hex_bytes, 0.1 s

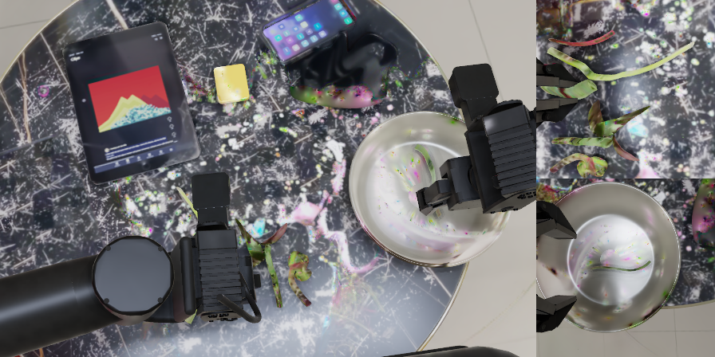R 253 798 207, 0 100 0, 99 0 13, 72. L -56 863 93, 0 100 0, 99 0 11, 15. Camera 892, 0 96 29, 100 0 0

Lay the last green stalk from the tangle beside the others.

800800800800800800530805804825800800800E29
